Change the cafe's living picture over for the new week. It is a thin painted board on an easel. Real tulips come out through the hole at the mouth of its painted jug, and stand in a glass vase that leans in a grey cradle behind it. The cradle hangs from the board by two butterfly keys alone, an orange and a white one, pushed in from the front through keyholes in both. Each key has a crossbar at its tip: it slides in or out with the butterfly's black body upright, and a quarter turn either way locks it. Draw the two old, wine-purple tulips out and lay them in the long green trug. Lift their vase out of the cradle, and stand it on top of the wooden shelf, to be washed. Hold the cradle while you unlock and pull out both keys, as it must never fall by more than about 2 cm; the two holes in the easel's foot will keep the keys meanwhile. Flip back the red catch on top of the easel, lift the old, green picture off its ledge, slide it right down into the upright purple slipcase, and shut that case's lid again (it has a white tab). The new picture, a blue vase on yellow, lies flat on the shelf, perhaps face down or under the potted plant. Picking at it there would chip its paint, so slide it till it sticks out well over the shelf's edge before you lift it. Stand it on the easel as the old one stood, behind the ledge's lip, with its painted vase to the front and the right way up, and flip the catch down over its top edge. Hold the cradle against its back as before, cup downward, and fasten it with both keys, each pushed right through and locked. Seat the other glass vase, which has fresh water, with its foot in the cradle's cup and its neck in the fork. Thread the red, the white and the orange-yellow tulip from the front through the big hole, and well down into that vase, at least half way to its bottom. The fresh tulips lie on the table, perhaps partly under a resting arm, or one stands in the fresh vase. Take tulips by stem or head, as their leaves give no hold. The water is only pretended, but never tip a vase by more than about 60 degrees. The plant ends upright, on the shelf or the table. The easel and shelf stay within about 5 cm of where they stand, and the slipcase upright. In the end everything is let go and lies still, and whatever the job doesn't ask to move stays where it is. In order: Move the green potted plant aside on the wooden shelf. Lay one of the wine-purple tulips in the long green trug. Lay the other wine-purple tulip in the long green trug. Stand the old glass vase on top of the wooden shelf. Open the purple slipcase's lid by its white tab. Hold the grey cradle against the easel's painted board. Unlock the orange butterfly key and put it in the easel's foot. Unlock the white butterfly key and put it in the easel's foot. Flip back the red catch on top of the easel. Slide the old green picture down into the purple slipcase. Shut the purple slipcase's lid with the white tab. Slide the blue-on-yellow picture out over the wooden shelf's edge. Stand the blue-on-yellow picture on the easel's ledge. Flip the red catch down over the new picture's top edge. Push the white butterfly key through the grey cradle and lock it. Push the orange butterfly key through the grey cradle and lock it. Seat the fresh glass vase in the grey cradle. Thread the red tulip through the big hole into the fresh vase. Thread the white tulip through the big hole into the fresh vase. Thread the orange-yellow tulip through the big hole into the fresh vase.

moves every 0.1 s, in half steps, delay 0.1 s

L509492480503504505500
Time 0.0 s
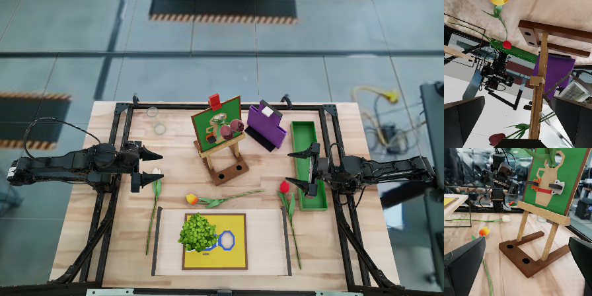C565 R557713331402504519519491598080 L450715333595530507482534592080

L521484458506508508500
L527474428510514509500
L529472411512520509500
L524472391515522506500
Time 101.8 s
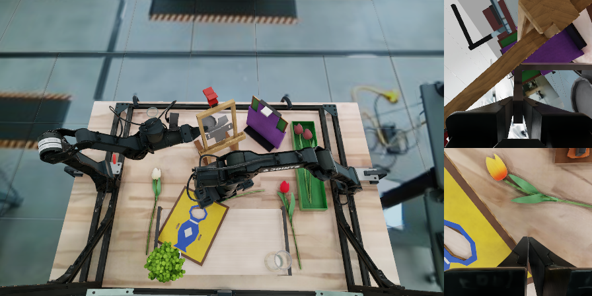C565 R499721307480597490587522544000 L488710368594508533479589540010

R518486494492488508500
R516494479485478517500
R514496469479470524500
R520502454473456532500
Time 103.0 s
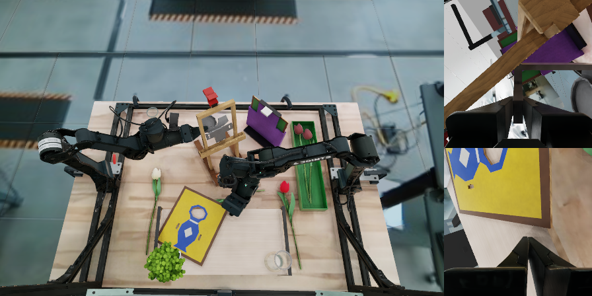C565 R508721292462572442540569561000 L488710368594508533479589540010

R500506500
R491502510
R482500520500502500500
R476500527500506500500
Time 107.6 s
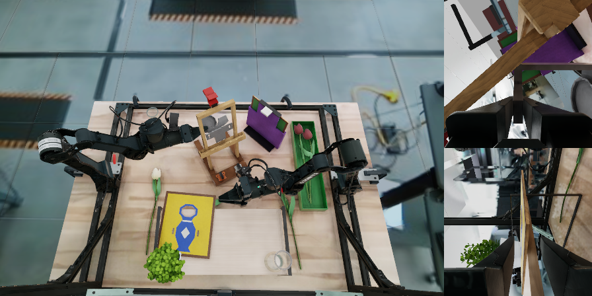C565 R498722305403500475500600501024 L488710368594508533479589540010

R467498493
R481502495
R494500498
R500502500500502500475
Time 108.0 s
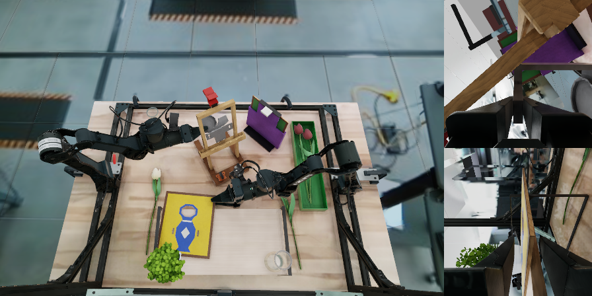C565 R492722303403500474500600501024 L488710368594508533479589540010

R500502500500502500475
R499500502500500500487
hold
hold
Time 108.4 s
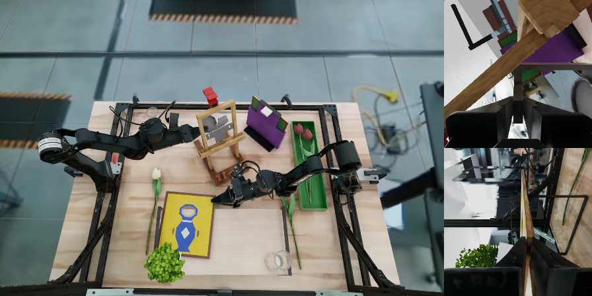C565 R492722304403500475500600501003 L488710368594508533479589540010

hold
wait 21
R509500513 L501498504
R518498525 L500498506501502498491
R525496529 L500498506
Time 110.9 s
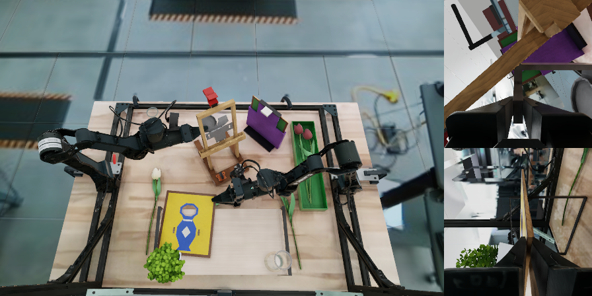C565 R493722305403500475500600501003 L488709368594507533479589540010

R527494524 L499498504502504501491
R530488518 L499498504
R534480513
R529472508
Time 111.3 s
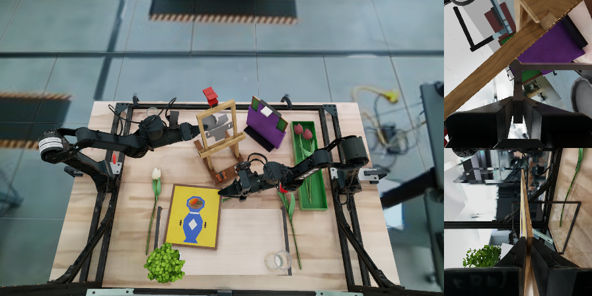C565 R499720310403500475500600501003 L487709369595507531480589541010

R522466504
R512462503504500501497
R504462509506502500497
R490460514514500502497
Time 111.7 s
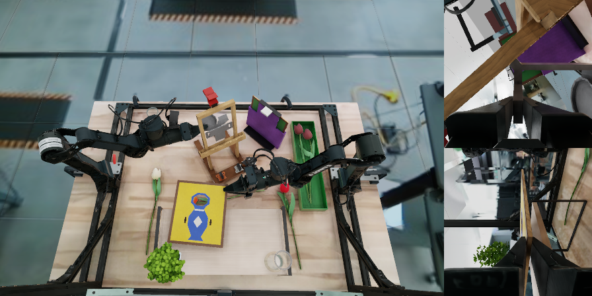C565 R503714311403501475500600502003 L487709369595507531480589541010

R482458520518500503497
R471438534532500504497
R464420544542500505497
R471408555551496503497
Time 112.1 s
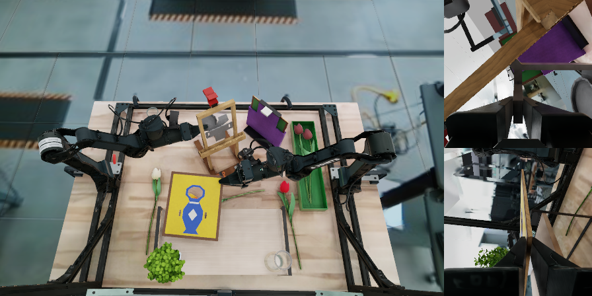C565 R498704316403503475499598518003 L488709369595507531480589541010

R481404557555494502497
R496406555558488499497
R508410556561486497497
R528420553561480495497
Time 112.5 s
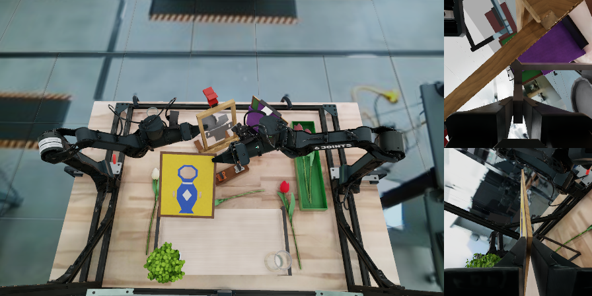C565 R494685328405513472496585553003 L488709369595507531480589541010

R539432549559476495497
R549446550557470496497
R555456551555468496497
R558472565551466501497
